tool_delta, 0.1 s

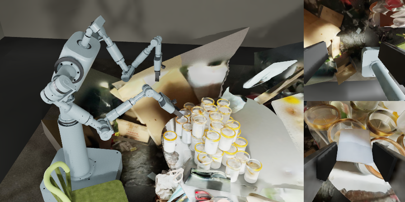R 181 1196 1610, 71 70 11, 21 -6 -97, 59. L 45 1164 2031, -1 100 -3, -12 -3 -99, 88. Camera 1325, 0 56 83, 100 0 0

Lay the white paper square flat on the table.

R502500496500500500497 L500500500500500500500
